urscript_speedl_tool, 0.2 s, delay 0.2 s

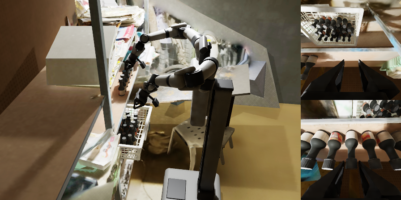R -172 961 1813, -50 86 8, -14 1 -99, 38. L -88 991 1388, -50 86 7, -13 0 -99, 38. Camera 1082, 0 56 83, 100 0 0

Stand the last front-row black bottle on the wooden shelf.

speedl(in_tool([0.137, 0.008, -0.075, 0.00, 0.00, 0.00]), a=5) # right
rq_move(144) # right
speedl(in_tool([0.000, 0.000, 0.000, 0.00, 0.00, 0.00]), a=5) # left
rq_move(144) # left
